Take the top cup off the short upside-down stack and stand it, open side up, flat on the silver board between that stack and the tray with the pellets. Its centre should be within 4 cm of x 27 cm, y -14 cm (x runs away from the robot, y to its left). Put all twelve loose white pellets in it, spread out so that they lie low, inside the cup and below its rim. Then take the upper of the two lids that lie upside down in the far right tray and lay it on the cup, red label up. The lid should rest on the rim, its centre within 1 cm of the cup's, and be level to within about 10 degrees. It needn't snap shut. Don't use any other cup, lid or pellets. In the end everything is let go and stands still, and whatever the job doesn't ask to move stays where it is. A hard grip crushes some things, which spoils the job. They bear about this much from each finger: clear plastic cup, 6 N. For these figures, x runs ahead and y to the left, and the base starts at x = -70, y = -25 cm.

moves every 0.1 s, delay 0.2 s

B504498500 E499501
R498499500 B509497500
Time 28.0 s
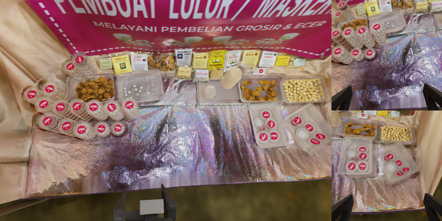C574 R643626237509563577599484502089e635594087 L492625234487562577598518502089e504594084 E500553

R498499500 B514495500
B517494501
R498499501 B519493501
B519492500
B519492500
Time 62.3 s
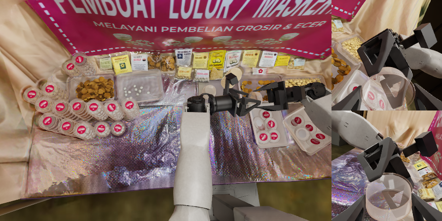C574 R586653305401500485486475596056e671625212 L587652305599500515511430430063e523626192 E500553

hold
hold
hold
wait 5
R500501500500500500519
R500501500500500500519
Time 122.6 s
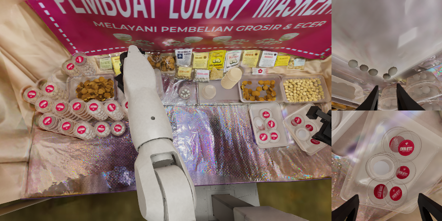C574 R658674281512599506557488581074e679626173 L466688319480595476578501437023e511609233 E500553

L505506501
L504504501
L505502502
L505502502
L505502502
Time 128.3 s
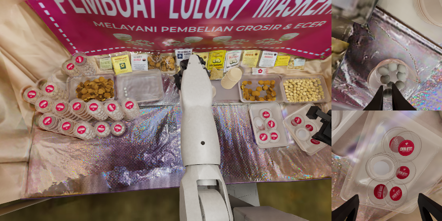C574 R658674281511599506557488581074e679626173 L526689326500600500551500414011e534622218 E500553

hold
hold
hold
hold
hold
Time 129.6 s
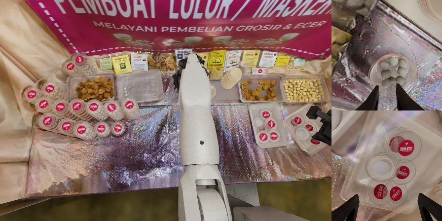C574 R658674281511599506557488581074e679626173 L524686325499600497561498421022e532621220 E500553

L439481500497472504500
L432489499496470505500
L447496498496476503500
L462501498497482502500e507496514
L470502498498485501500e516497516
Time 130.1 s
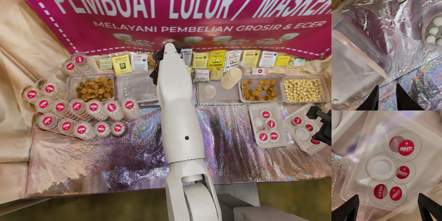C574 R658674281512599506558488581074e679626173 L496677323496599490590499456022e528618225 E500553

L481504500498485499500
L488504501497487499500
L482503501498488501500e527492525
L483502502499488500500e527489527
L489503503499489499500
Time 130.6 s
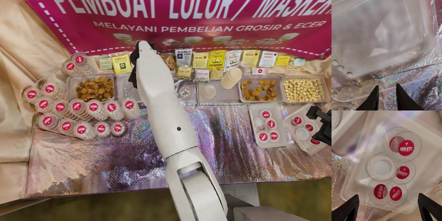C574 R658674281511599506557488581074e679626173 L481677321496599486598501480022e532615233 E500553

L489502504498489499500
L483501503498488500500e520478536
L492500504500493500500e516484525
L509499509
L515503507
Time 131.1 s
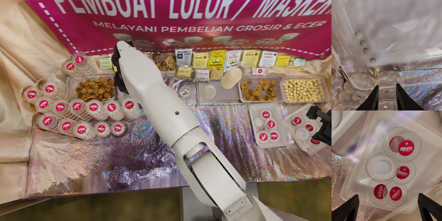C574 R658674281511599506557488581074e679626173 L469677319498598482600502501022e538609245 E500553

L507506499
L503506497
L501504498
L501502500
hold
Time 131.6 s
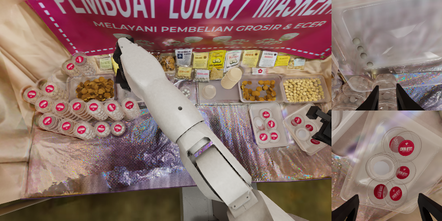C574 R658674281511599506557488581074e679626173 L473677321499599483600501499022e540607247 E500553

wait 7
L487506496499502500500
L474511493499504500500
L471519492500503501500
L470523491500502502500e489491511
L485518495e498490514
L501510503
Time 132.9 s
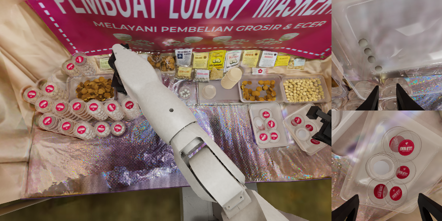C574 R658674281512599506558488581074e679626173 L462686316497598482600502494022e536606248 E500553

L509506508
L504507504
L499505500e502497506
L498502500e502497505
hold
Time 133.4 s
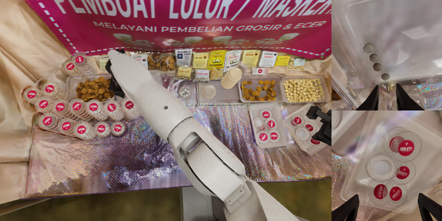C574 R658674281511599506557488581074e679626173 L464689317498598483600500493022e535603251 E500553

L502499504
hold
hold
hold
hold
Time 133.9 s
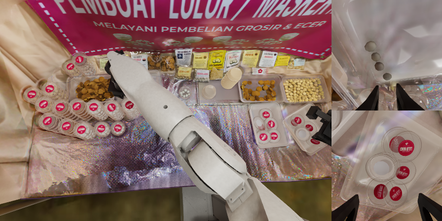C574 R658674281511599506557488581074e679626173 L463689317498598483600501493022e535602252 E500553

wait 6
L501506500
L502511501
L501514499
L499513499
L496509499e498494507
L497508498e499494508
L498504500
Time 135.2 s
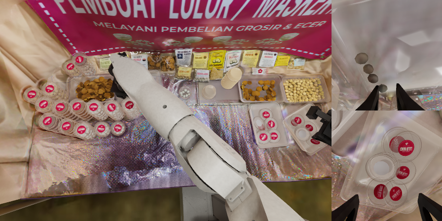C574 R658674281511599506557488581074e679626173 L464694317499599483600500493022e535602253 E500553

L501502501
L502502500
L502502500
L501502500
L501502500
L501502500
L501502500
L501502500
L501502500
L501502500
L501502500
hold
L500502500500500500495
L500503500500500500495
L500502500500500500495
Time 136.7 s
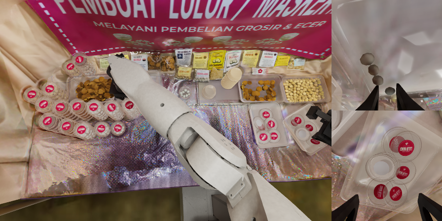C574 R658674281511599506557488581074e679626173 L463694317498598483600501493020e534600254 E500553

L499501500500500500495
L499501500500499500495
L498502500500500501495e503498504
L498501500500500501495e503497505
L498501500500500501495
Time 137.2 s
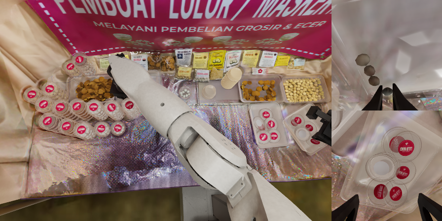C574 R658674281511599506557488581074e679626173 L464694318499599483600500494012e535600255 E500553

L500500501500500500495
L499499501500500500509
L501486503
L502474503
L520464507
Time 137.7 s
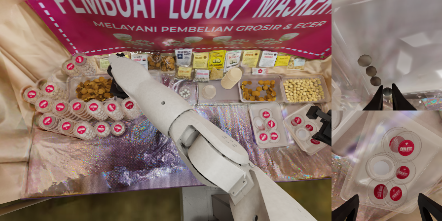C574 R658674281511599506557488581074e679626173 L464691318499598482600500493012e540600255 E500553

L540462509501501500500
L563476508503514498500e553520478
L575493503504527496500e551528463
L577508489503533495500e546533452
Re501501500 L547513483501520497500e525525463
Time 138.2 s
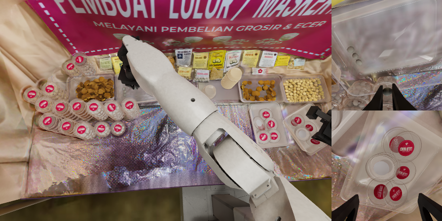C574 R658674281512599506557488581074e679626173 L487675325496599489595501469012e554605248 E500553

L545510486502520497500e521521465
Re500501500 L521502492502512499500e506515477
Re500501500 L504498496501503501500e496510487
L522504497502512499500
Re500501500 L516504497501512500500e498512482
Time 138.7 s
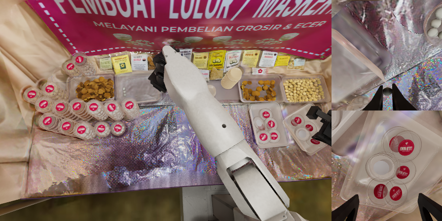C574 R658674281512599506558488581074e679626173 L506679322498600492585498447012e564614234 E500553

L535509494502518499500e503515473
L541518494502522498500
L537525493503523499500
L527523495502517498500e491512479
L521517496501512499500e482512482
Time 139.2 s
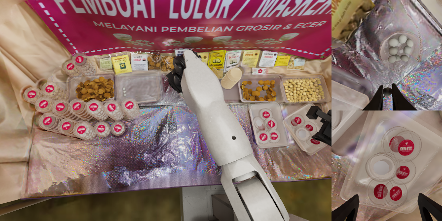C574 R658674281512599506558488581074e679626173 L523684323498600499560501420012e565619225 E500553

L498509496500505501500
L480503497
L485498502
L491498503
L492498503
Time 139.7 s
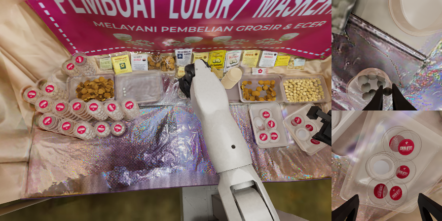C574 R658674281512599506558488581074e679626173 L531689321502600500551499414012e563621219 E500553

L493498503
L495498502
L496499501
hold
hold
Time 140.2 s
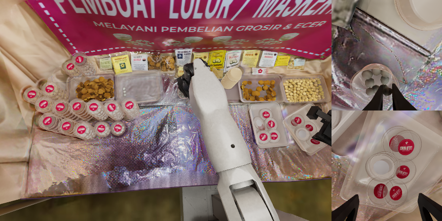C574 R658674281512599506558488581074e679626173 L530688322501600500551500414012e563621220 E500553

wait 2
L497501500
L493500500
L494500500500500500514e486505497
L496501500500499500510e487505497
L496502499
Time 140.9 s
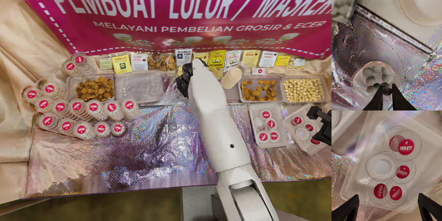C574 R658674281512599506558488581074e679626173 L528688323501600501551500414020e562622220 E500553

L497503498
L501503498
L502503499
L496495499501495500500
L491487500502490499500
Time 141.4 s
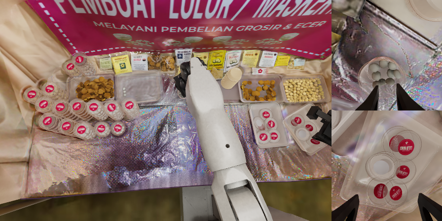C574 R658674281512599506558488581074e679626173 L527687323500600501552501414022e558622220 E500553

L469481505503483498500e478503501
L451479509504479497500e466502506
L430484513504475498500
L418489517504473500500
L429493523505474498500e468490528
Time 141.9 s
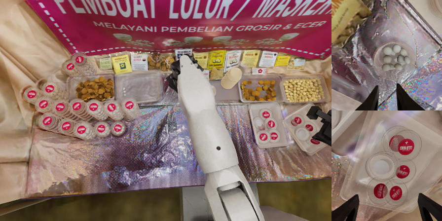C574 R658674281512599506558488581074e679626173 L507680324503600506578501438022e550621223 E500553

L439495524505475497500e471487530
L436498521505475497500
L432498520505475498500
L441506510503482498500
L449514500502490499500
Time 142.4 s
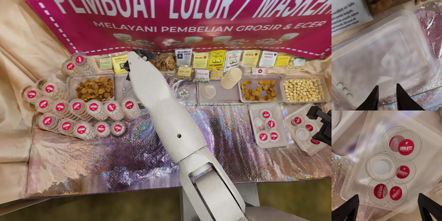C574 R658674281512599506558488581074e679626173 L474680332502599516598501478022e537615234 E500553

L467519495501496499500
L478524490
L491518496e497495508
L497512501e502495510
L502506507
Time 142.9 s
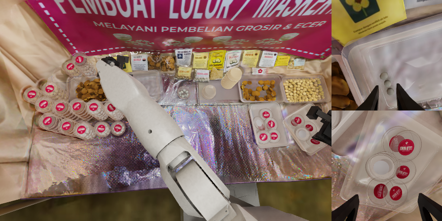C574 R658674281512599506558488581074e679626173 L459689327502599516599501485022e529610240 E500553

L506505508
L503504504
L503503502
L502502501
L501502501
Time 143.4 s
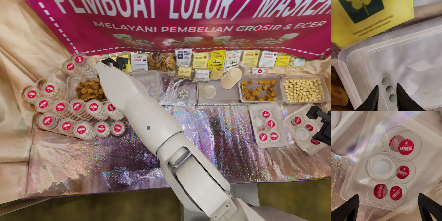C574 R658674281512599506558488581074e679626173 L459689329502599517599501485022e529609242 E500553

L501502501
L501502500
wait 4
L500503502
L499504503
L499504502
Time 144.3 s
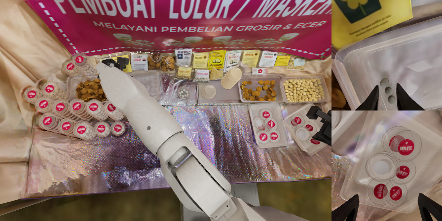C574 R658674281512599506558488581074e679626173 L460690330502599517599501485022e529609242 E500553

L498502502
L498504501
L498507500
L498508500
L498509499
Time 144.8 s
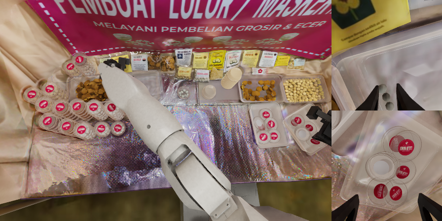C574 R658674281512599506558488581074e679626173 L461692331502598517599501484022e529608243 E500553

L498506499
L497502499e501498504
L497502499e502499504
L498501499
L502501501
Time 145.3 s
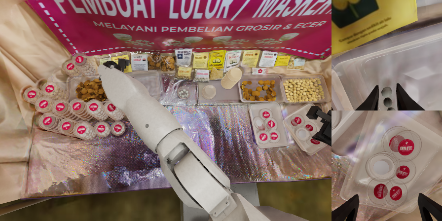C574 R658674281512599506558488581074e679626173 L459694330502598517599501485022e528607244 E500553

L502502501
L501502500
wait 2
L500501500500500500495
L500502500500500500495
L500502500500500500495
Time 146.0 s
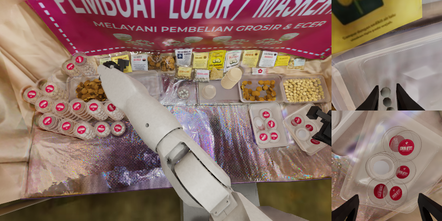C574 R658674281512599506558488581074e679626173 L459694330502598517599501485019e528607245 E500553

L500501500500500500495
L500501500500500500495
L500501500500500500495
L500501500500500500495
L500501500500500500495
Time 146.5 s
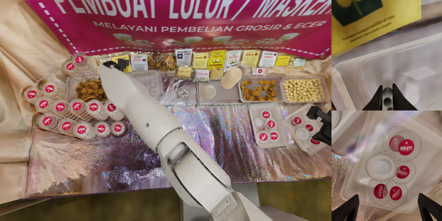C574 R658674281512599506558488581074e679626173 L460694330502598517599501485012e528607245 E500553

L500500501500500500495
L500499503500500500495
L501486500500500500509
L501473497
L519465504500501501500
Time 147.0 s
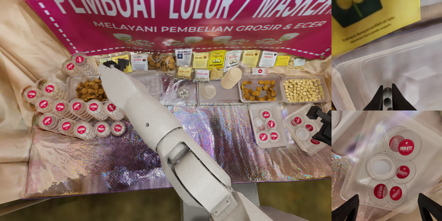C574 R658674281512599506558488581074e679626173 L461692330503598517599499485012e530608244 E500553

L539464509
L564480504498514502500e541516484
L575494496497525502500e537520474
L576507484495529503500
L570511477494528503500
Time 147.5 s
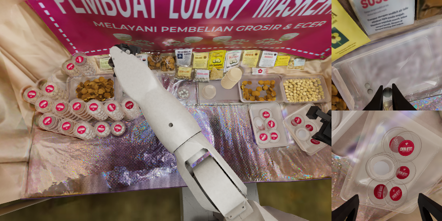C574 R658674281511599506557488581074e679626173 L485676334503599514592503462012e543614237 E500553

L565513478494528504500
L566512482495528504500e503518465
L559519487495526504500e495514471
L548526489496524504500
L521525490497516504500
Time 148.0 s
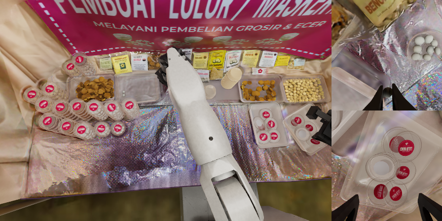C574 R658674281511599506557488581074e679626173 L520680329503600504565501424012e552620225 E500553

L514519493497511502500e490504494
L506510498499505501500e489503497
L495504499
L490501500
L493500501
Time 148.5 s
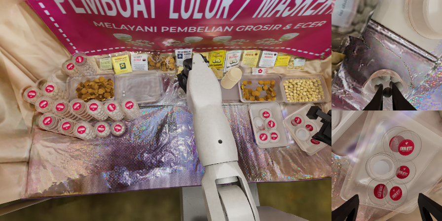C574 R658674281512599506558488581074e679626173 L529688326501600500551499414012e551622221 E500553

L496501501
L496501500
L496501500
L497501500
hold
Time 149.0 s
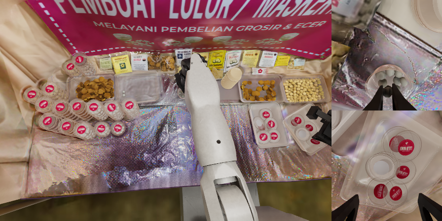C574 R658674281512599506558488581074e679626173 L528688326501600500551500414012e550622221 E500553

hold
hold
L500501501500500500514
L500501501500500500509
L495494500500495500500
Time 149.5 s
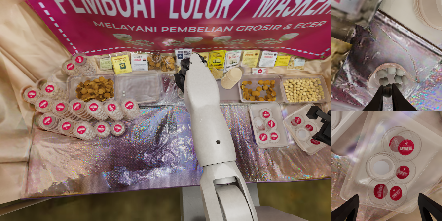C574 R658674281512599506558488581074e679626173 L528688326500600501551500414016e550622221 E500553

L489487500500490500500
L469481501501485499500e479502500
L453480502502482498500e470501501
L433485501502479499500
L425492501502477500500
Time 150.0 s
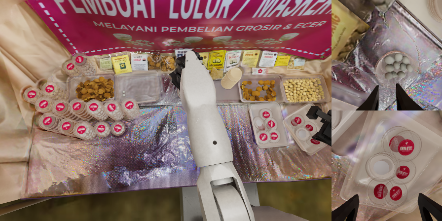C574 R658674281512599506558488581074e679626173 L519681326503600502566500425021e546622221 E500553

L434497504502478499500
L440500504502478498500
L439500505502478497500
L438501504502479497500
L441507504502484499500
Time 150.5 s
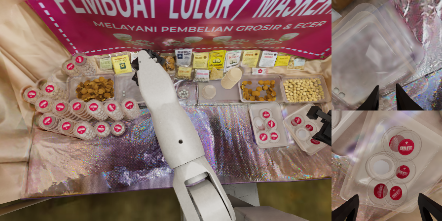C574 R658674281512599506558488581074e679626173 L484679325502600506591501458021e533618227 E500553

L448514505501489499500
L469520504500495499500e490486523
L483520504e495489520
L499517505
L507513505
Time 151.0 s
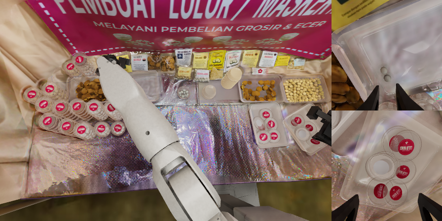C574 R658674281512599506558488581074e679626173 L458686325500600508597502476021e524612236 E500553

L504510503
L503509502
L503505502
L503502502
L503501503e504500504
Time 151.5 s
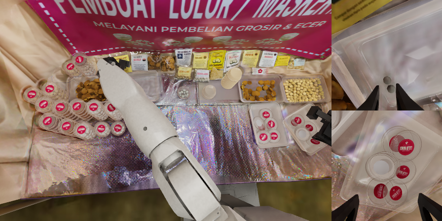C574 R658674281512599506558488581074e679626173 L459690325501600508597501476021e524610239 E500553

L504502502e505500504
L504502503
L507503502
L504503501
hold
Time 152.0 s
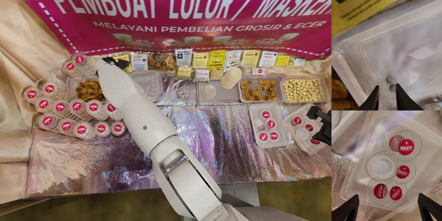C574 R658674281512599506558488581074e679626173 L459690326501600508597501476021e524610239 E500553

hold
hold
hold
hold
hold
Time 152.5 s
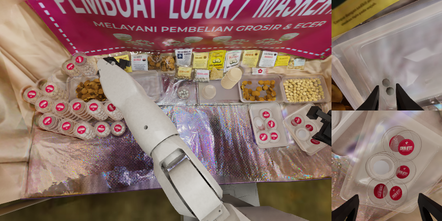C574 R658674281512599506558488581074e679626173 L459690326501600508597501476021e525610240 E500553

L500503501
L500504501
L499504501
L498503501
L498505501
L498507500
L499508500
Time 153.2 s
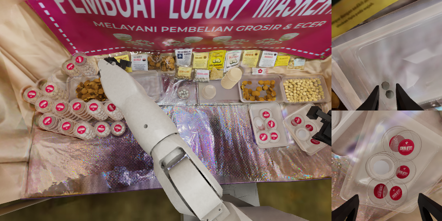C574 R658674281512599506558488581074e679626173 L460692327501600508597501475021e525609241 E500553

L499509500e502498506
L499506500e502498505
L500501502
L502501501
L501502499
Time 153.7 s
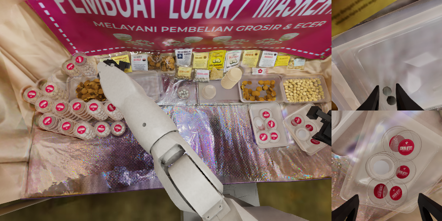C574 R658674281512599506558488581074e679626173 L459694327501600509597501476021e525608242 E500553

L500502499
L500502500
hold
hold
L500502499
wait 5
L500502500500500500495
L500502500500500500495
L500501500500500499495
L499501500500500500495
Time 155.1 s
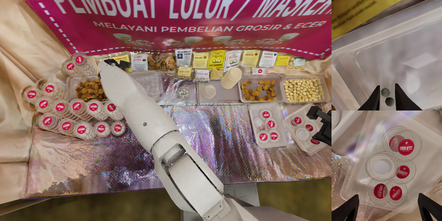C574 R658674281512599506558488581074e679626173 L459694327501600509597501476016e525608242 E500553

L499502499500500500495
L499502500500500500495
L499499502500500500495
L500498503500500500495
L502486500500500500495
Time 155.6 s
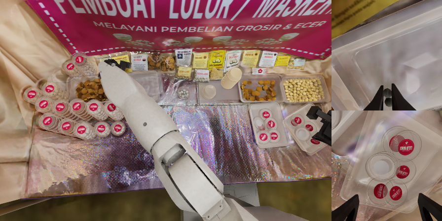C574 R658674281512599506558488581074e679626173 L459694327502600508597500476010e525609241 E500553

L503473497
L520464498501502501509
L543466497500505501500e536520480
L569484498499514501500e543521478
L582500500498522500500
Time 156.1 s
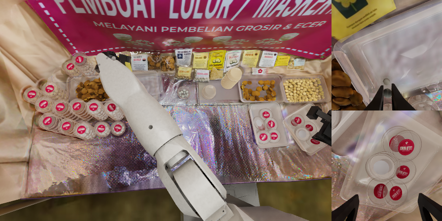C574 R658674281512599506558488581074e679626173 L468677327500600508595503470010e533613236 E500553

L583507497497525500500
L574507495497524501500
L571507497498524502500e515513477
L572509498498525502500e509511479
L561518496497523501500
